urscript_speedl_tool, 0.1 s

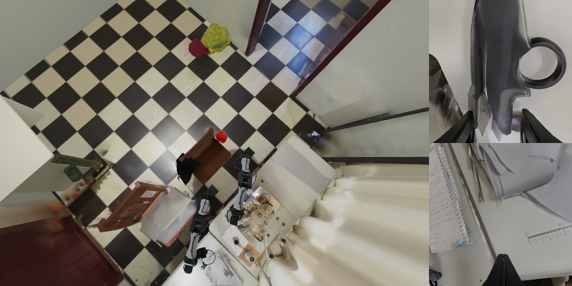R -61 1662 -450, 57 82 -7, -79 52 -32, 0. L 185 1759 -159, 14 99 -4, -63 13 76, 36. Camera 1779, 0 97 23, 100 0 0

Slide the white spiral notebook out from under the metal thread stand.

speedl(in_tool([-0.009, 0.009, 0.003, 0.00, 0.00, 0.00]), a=5) # right
rq_move(255) # right
speedl(in_tool([-0.005, -0.007, -0.007, 0.01, 0.03, -0.02]), a=5) # left
rq_move(188) # left
